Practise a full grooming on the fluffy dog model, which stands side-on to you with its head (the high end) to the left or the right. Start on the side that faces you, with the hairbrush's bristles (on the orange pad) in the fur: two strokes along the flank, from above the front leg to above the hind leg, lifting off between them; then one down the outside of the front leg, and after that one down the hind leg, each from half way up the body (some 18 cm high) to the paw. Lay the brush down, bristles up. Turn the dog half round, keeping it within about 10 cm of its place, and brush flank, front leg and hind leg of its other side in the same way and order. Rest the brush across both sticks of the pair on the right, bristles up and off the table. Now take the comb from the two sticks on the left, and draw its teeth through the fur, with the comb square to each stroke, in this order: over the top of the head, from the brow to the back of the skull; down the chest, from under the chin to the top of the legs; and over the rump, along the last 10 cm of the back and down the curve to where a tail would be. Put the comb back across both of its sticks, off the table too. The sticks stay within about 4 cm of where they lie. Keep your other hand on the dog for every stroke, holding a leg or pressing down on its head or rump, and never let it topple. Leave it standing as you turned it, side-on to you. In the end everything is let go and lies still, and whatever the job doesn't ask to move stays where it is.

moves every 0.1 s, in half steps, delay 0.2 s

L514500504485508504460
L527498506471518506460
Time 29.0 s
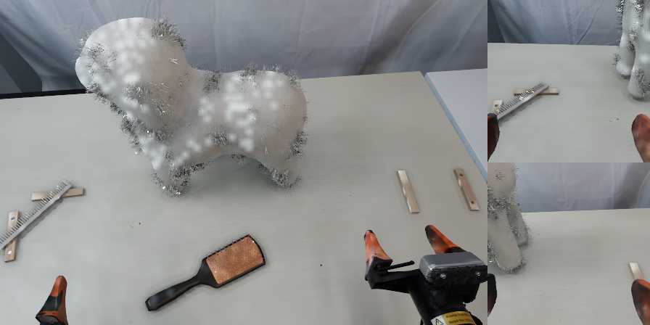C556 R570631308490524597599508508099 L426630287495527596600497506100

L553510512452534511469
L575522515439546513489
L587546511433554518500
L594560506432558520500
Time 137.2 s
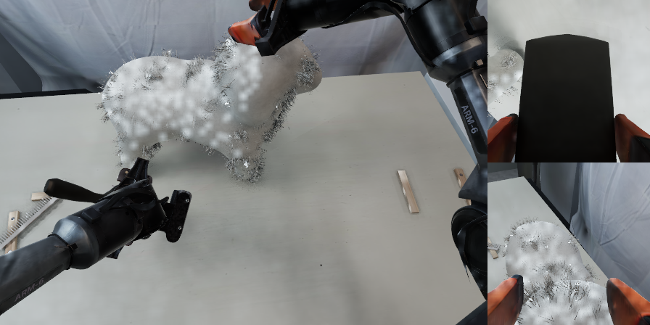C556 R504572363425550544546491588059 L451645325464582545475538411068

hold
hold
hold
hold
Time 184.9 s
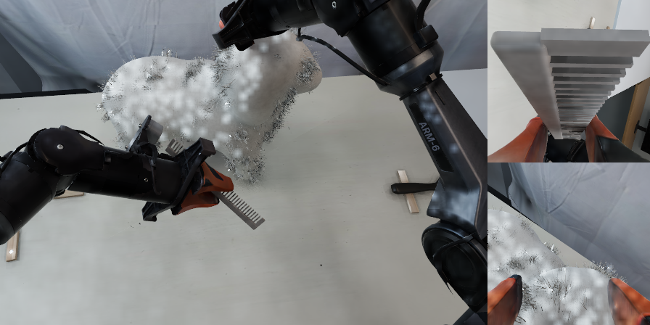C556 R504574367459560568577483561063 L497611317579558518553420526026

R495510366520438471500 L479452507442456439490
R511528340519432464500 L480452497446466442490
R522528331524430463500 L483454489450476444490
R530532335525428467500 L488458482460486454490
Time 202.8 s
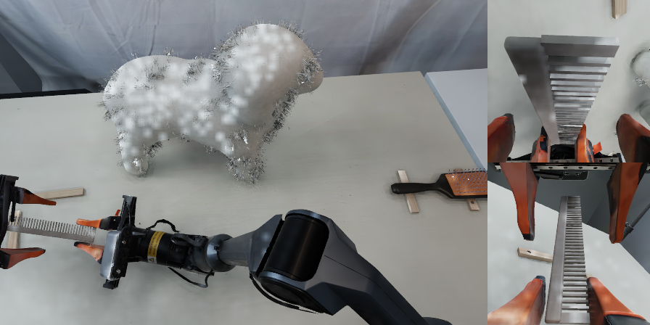C556 R431652315402507520515457589026 L417647317553579532515454587076

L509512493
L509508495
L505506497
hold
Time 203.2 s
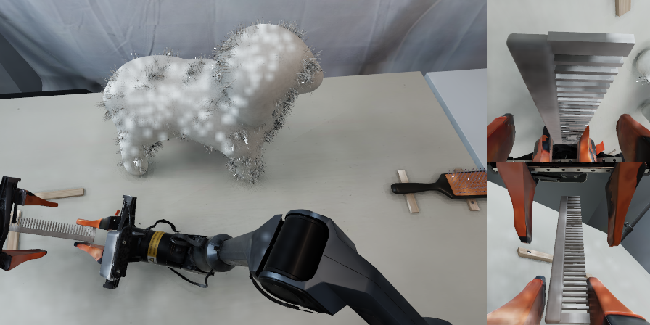C556 R431652315402507520515457589026 L418648317554578531516454587076

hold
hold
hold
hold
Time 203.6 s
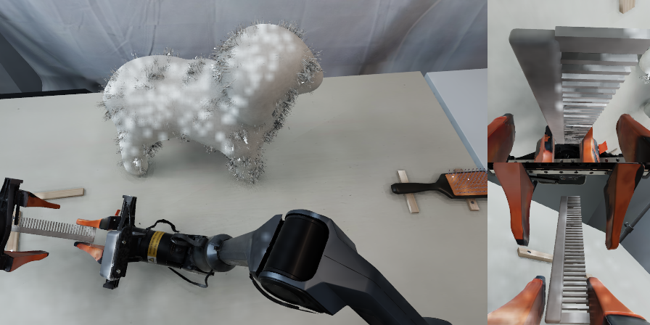C556 R431652315402507520515457589026 L419649316554578530516455588076

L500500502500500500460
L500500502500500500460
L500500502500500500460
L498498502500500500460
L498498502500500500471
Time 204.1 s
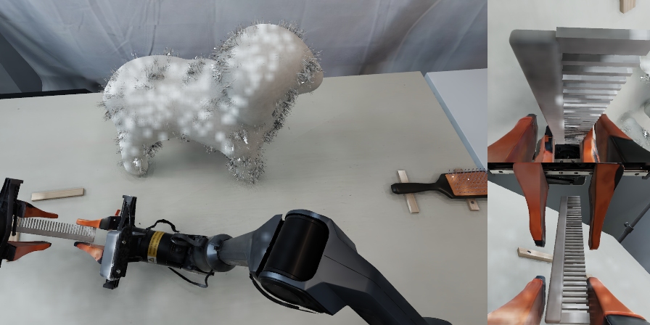C556 R431652315402507519515457589026 L419649316554578530516455588035

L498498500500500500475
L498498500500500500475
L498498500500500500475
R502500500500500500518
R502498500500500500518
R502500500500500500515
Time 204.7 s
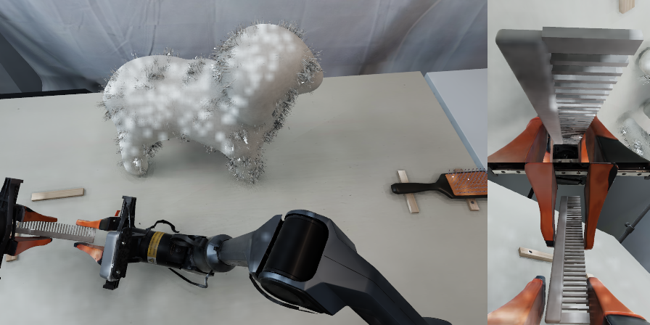C556 R430652315402507519515457589027 L419649316555578531516454588026

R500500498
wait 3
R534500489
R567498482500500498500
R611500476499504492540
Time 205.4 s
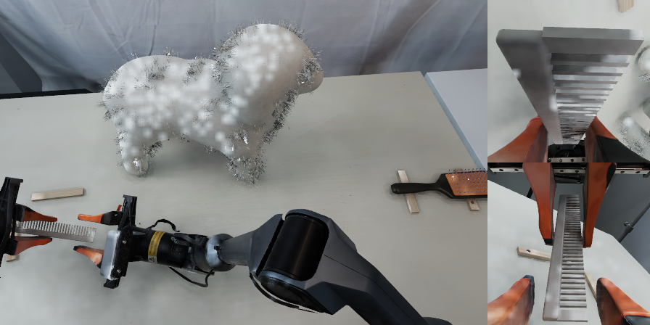C556 R431653316402507520515457589042 L419649316555578531516454587026

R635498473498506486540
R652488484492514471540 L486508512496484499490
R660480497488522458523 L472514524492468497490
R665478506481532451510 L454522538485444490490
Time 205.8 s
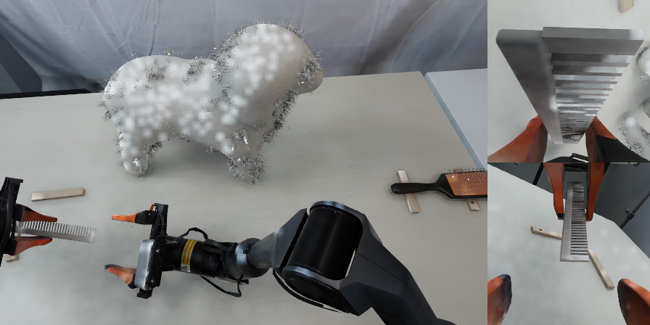C556 R449653311403515521513457589083 L419649316555578530516455588026

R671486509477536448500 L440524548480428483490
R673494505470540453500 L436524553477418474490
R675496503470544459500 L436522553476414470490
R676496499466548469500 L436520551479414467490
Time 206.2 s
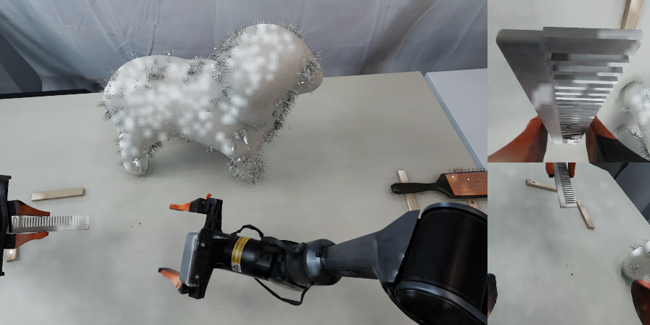C556 R476648312415540534517460590098 L412652321550578537489463592026

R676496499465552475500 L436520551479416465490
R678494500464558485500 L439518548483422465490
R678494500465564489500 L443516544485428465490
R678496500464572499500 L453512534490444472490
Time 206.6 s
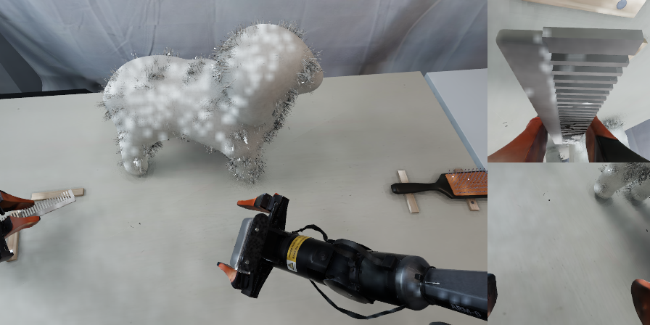C556 R504644313434559546536470589098 L403656328545575548444481581026

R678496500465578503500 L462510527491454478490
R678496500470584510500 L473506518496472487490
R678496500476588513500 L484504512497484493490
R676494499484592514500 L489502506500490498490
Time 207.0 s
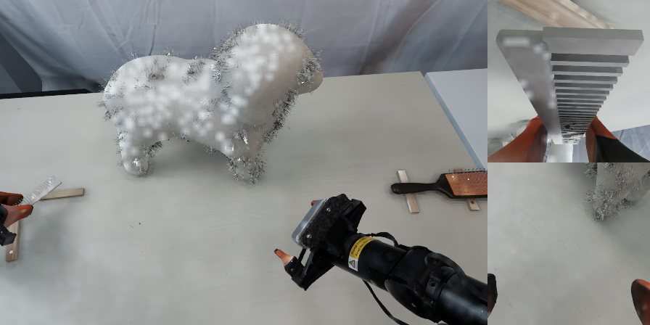C556 R533641314455567559569484571098 L396659333541573556422496562026

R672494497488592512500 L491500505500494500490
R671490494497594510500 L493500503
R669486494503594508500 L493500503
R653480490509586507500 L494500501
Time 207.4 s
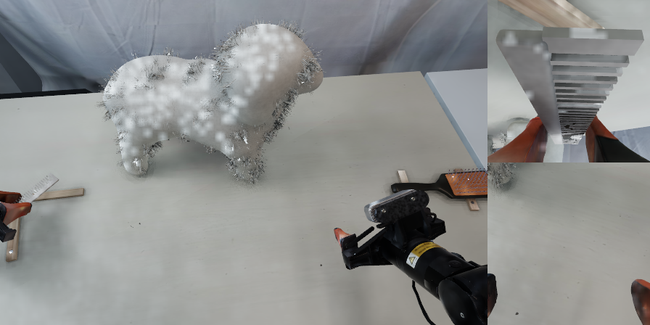C556 R563637315485569571596494527098 L395659334540572556420498559026

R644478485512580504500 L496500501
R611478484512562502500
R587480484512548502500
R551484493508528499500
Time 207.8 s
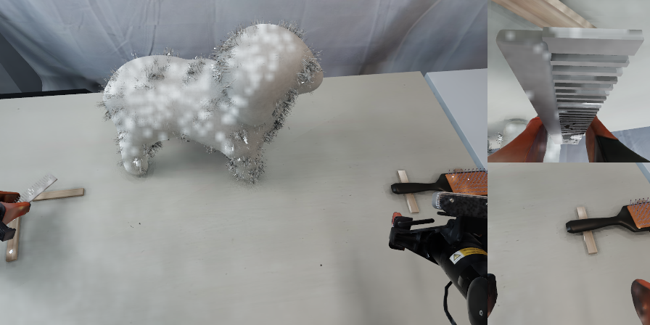C556 R587635313518565573598498478098 L394659334539572557419498558026

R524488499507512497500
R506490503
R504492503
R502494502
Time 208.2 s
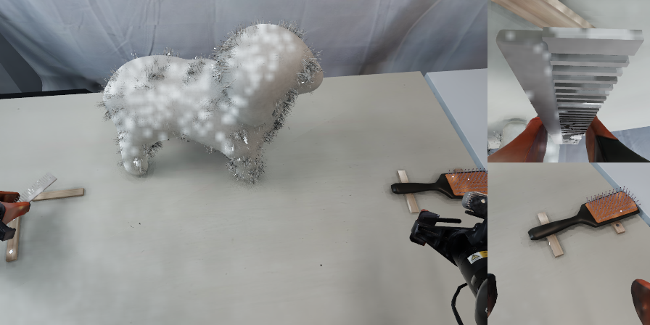C556 R596633312530563572592500462098 L394659334539572557418498558026

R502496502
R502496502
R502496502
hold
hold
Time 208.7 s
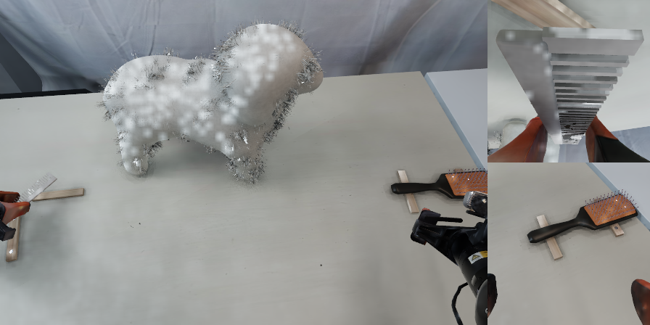C556 R596633312530562572592500462098 L394659334539572557418498558026

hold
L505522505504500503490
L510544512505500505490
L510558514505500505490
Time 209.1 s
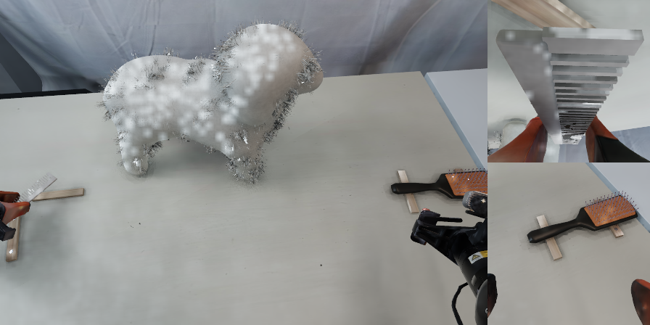C556 R596632312530562572593499462098 L394659334538572557418498557026

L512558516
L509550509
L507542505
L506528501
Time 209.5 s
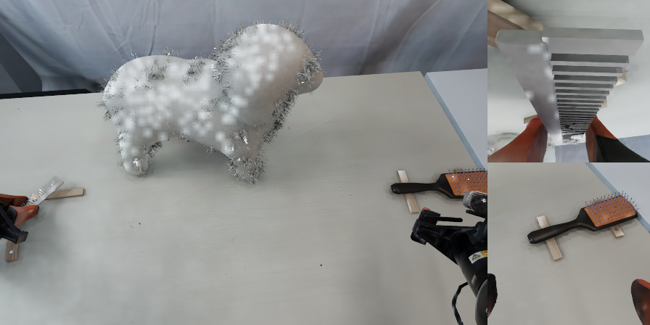C556 R596632312530562573593499462098 L395667336536571560417496556026

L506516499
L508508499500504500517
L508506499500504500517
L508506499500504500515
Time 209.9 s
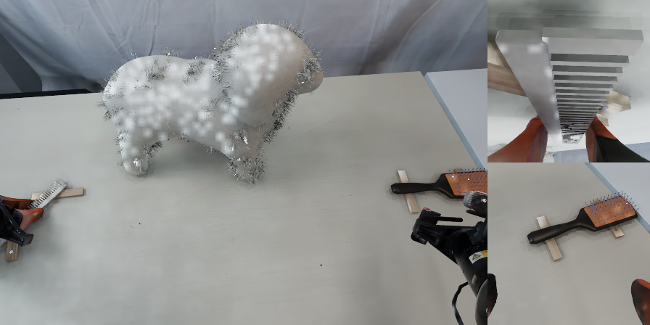C556 R596632312530562573592499462098 L395671336536571560417495556027

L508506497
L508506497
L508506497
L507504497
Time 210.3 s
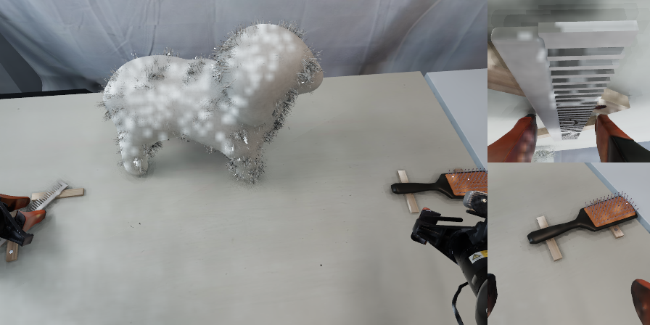C556 R596632312530562573592499462098 L395671337536571560417495556042

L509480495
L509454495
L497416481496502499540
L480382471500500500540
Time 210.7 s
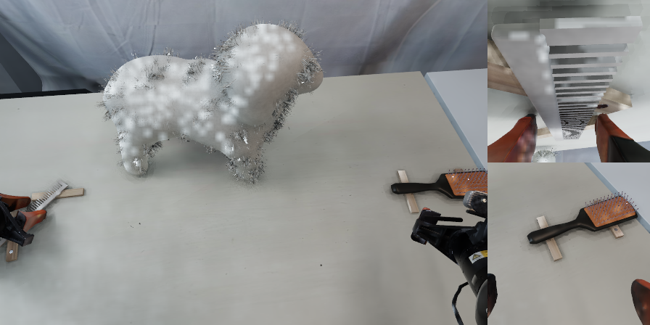C556 R596632312530562573592499462098 L396670336537571560418495557042

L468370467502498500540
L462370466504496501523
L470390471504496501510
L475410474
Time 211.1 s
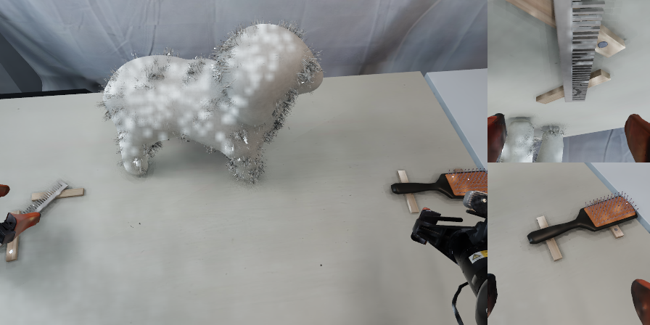C556 R596632312530562573592499462098 L395655332538572558419496558093

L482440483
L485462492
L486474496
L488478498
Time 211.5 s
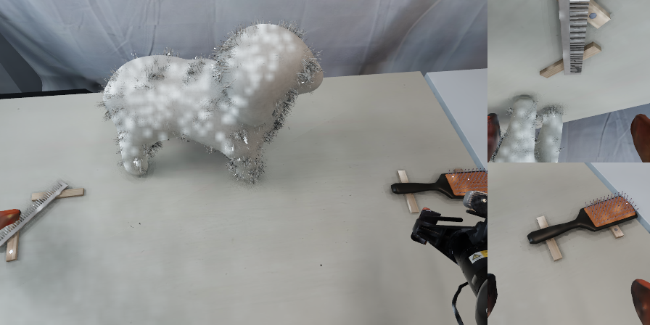C556 R596632312530562573592499462098 L393645328539571558419497558098

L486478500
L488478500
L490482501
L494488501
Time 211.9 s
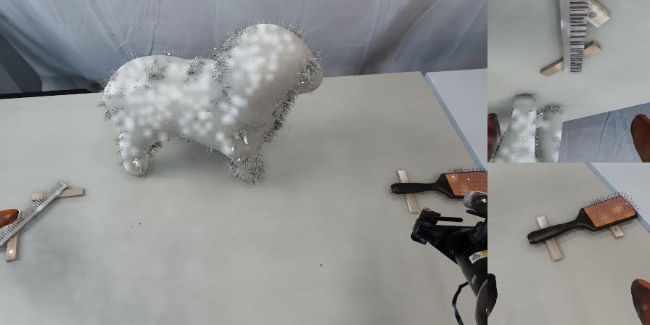C556 R596632312530562573592499462098 L392644328538571559418496558098

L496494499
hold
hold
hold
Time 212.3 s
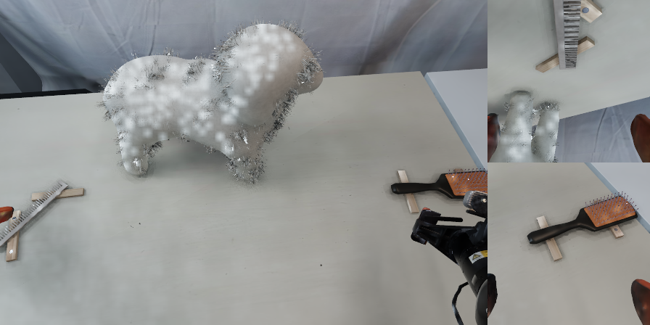C556 R596632312530562573592499462098 L391642328537571560418495557098

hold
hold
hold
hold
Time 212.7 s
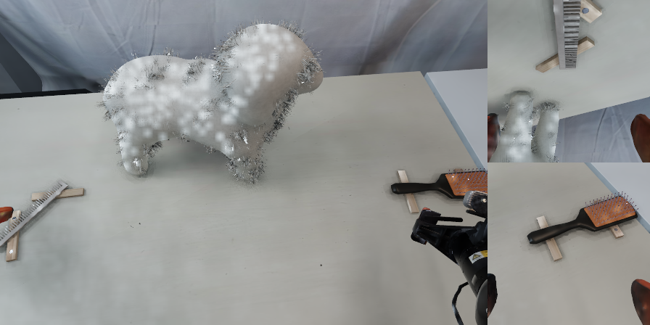C556 R596632312530562573592499462099 L391642328537571560418495557098

hold
hold
hold
hold
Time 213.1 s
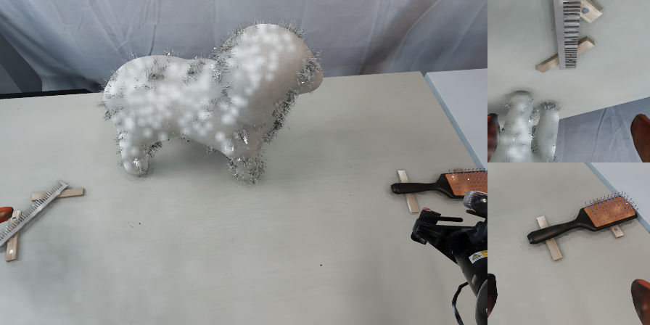C556 R596632312530562573592499462099 L391642328537571560418495557098

hold
hold
hold
hold
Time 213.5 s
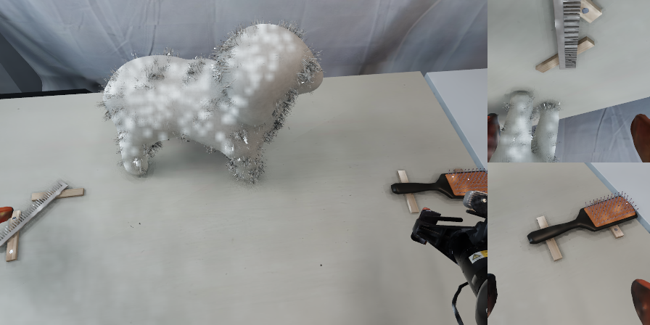C556 R596632312530562573592499462099 L391642328537571560418495557098

done
